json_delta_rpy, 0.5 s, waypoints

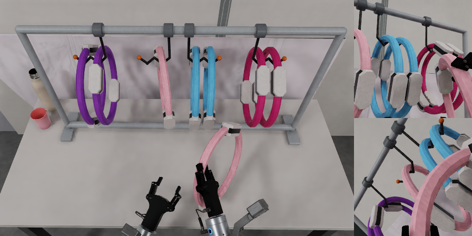R 399 -71 272, 91 23 35, 42 -54 -73, 23. L 379 25 202, 79 -46 40, -51 -86 0, 55. Camera 1 1 1008, 62 -1 -79, -2 -100 -1

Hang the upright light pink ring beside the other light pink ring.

{"right": {"position": {"x": 19.7, "y": -1.6, "z": 50.6}, "rotation": {"roll": 13.7, "pitch": -5.3, "yaw": 0.5}, "grip": 0.00}, "left": {"position": {"x": -36.1, "y": -41.6, "z": -20.5}, "rotation": {"roll": -1.5, "pitch": -3.1, "yaw": -4.8}, "grip": 0.80}}
